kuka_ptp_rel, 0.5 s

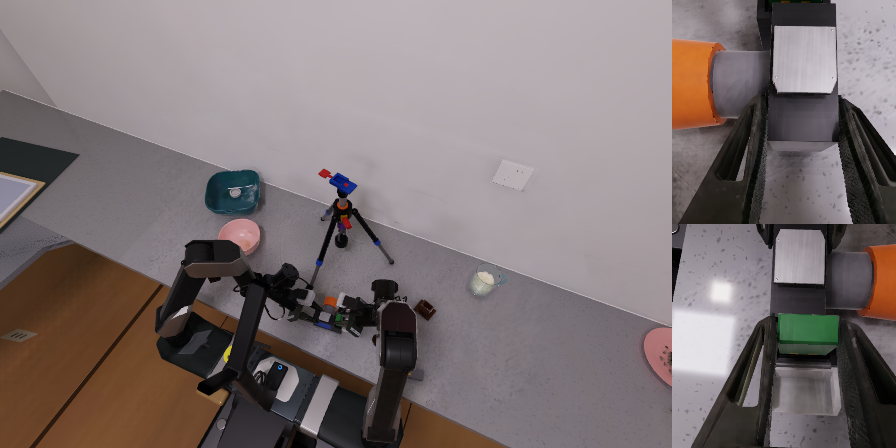R joints 19 103 -43 10 43 -69, 225 -124 90, -7 73 -68, 100 10 0, 27. L joints -51 119 -38 -43 -23 24, 214 -46 56, 8 -82 -57, -100 -9 0, 32. Camera -161 -277 1152, 54 24 -81, 41 -91 0

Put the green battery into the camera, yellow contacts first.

R: PTP_REL {A1 -0.19, A2 1.33, A3 1.53, A4 -2.68, A5 0.04, A6 -0.26}
R: GRIP(0.0)
L: GRIP(0.0)
